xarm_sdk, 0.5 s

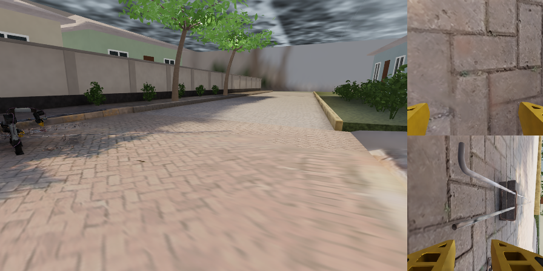R 94 12 158, 88 8 -47, 47 -21 86, 25. L 335 254 218, 23 -44 -87, -39 -86 34, 71. Camera -216 -3563 759, 69 69 -22, 71 -71 0
right.set_servo_cartesian([93.9, 12.2, 158.1, 118.6, -12.6, 88.3])
right.set_gripper_position(229)
left.set_servo_cartesian([335.1, 253.8, 218.0, 158.7, -21.6, -16.0])
left.set_gripper_position(646)

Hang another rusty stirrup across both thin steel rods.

right.set_servo_cartesian([97.0, -61.2, 156.8, 132.4, -20.1, 81.4])
right.set_gripper_position(238)
left.set_servo_cartesian([335.1, 253.5, 218.3, 158.7, -21.7, -16.1])
left.set_gripper_position(649)
